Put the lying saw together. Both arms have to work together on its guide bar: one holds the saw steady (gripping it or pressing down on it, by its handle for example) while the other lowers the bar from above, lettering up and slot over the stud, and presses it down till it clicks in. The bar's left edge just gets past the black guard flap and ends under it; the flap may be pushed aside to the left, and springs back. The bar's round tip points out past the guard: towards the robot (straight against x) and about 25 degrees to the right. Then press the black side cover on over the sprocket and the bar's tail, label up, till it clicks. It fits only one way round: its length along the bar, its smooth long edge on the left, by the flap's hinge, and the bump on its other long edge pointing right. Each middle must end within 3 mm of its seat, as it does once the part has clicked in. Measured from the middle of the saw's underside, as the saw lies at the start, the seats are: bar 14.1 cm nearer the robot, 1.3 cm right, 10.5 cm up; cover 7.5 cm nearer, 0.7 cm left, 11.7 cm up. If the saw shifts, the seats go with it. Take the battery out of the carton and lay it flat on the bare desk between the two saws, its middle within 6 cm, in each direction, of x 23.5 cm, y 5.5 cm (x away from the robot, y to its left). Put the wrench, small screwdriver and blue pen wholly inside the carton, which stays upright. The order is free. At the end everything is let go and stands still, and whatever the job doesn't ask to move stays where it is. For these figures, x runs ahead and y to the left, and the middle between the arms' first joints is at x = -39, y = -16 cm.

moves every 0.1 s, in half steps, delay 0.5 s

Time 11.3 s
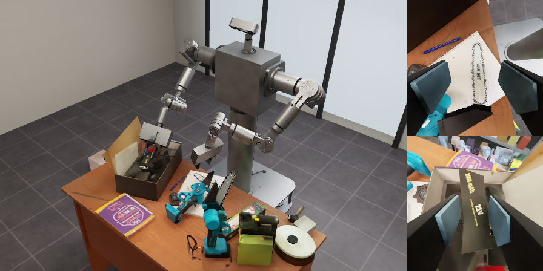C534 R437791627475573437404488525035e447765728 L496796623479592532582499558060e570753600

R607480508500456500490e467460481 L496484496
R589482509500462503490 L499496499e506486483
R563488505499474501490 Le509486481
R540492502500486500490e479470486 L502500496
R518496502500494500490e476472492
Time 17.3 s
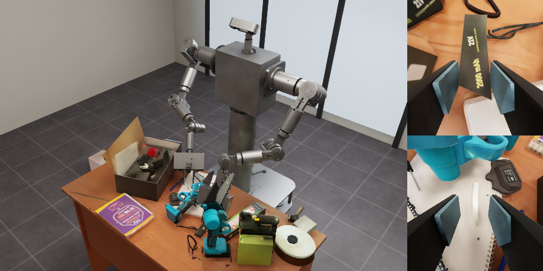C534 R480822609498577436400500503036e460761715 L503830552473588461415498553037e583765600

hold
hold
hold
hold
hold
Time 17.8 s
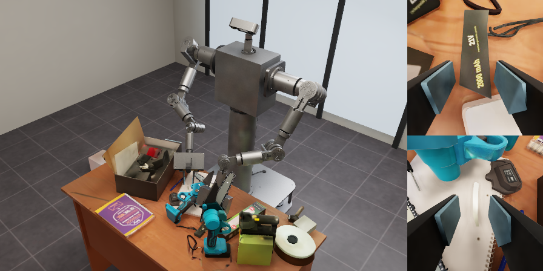C534 R480822609498577436400500503036e459760714 L503831552473588461416498554049e583764599

R499506493500500500492
R498512486500500500492
R498520477500498500500
R497526470
R497522479
R499516487
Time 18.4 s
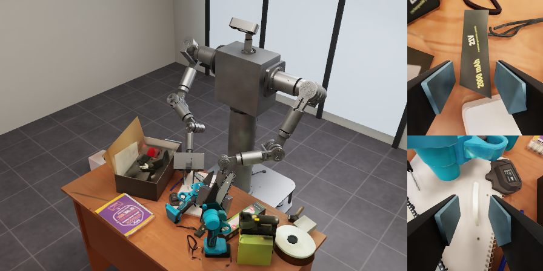C534 R480822609498577436400500503034e459760714 L503831552473588461416498554049e583764599

R502508493500498500471e503490492
R501502499500498500471e493492495
R501498499499500501487
R500500500500500500491
R500500500500500500491
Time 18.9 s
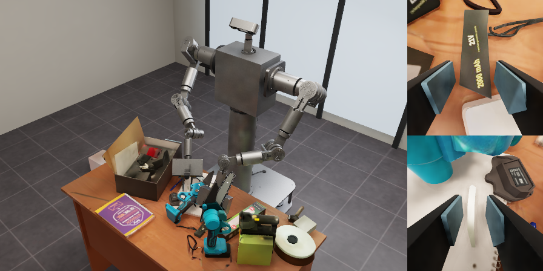C534 R478828603498577436400500503029e464758710 L503831552473588461416499554049e583764599

R499500499500500500491
hold
hold
hold
hold
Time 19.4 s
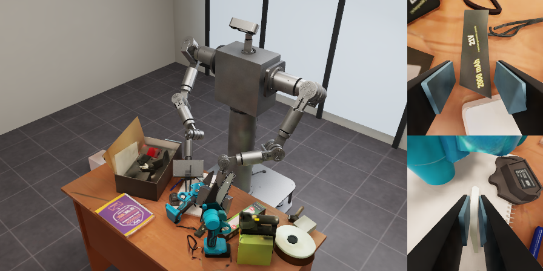C534 R479828602499576435400500502010e465757709 L503831552473588461416499554049e583764598

R500488506 L501486499
R500476508 L501474501
R496450520 L504470510500518500481
R494428529 L509470519499538499481
R480414537500504500491 L517482528496558498493
R468408548500506500491 L519494536496574498500
R451416556501508499491 L528500537496576498500
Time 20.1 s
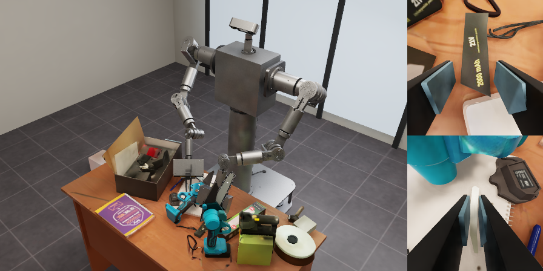C534 R479826603499577436400500501010e461756710 L503828552473588461415498553049e586765597

R437426562503510500491 L528498537494576500500
R429446567503512500491e451510553 L527498535494576500500
R424464571501512499491e460520563 L527496535494576500500
R421484580501512499491 L525496537496576501500
R417498584503512500491 L524496535496576501500e508474476
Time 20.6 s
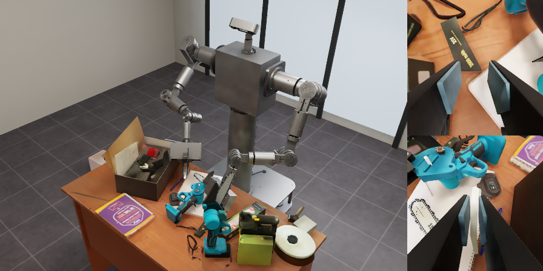C534 R474806614497577436400500505010e448754716 L505823560458588477453501588032e597766589

R411510586504512499491 L525494537496576501500e492480488
R415514582503510500491 L521494538498576504500
R423534575503512500491e484524587 L521496535500568503500
R431554570504512499491e499530585 L516494526497558503500
R446552557503510497491 L509496519497540503500e476496506
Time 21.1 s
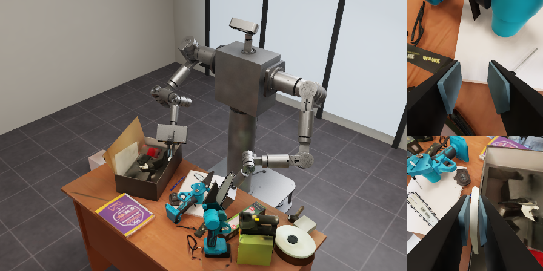C534 R454795633490578439401500516010e434756731 L512823572452587509527505596032e609758577

R460546545501506499491 L504496513499522501500e484504509
R473532530503504500491 L500498508501510501500
R482520519
R491510508500502500516
R497504503500502500516
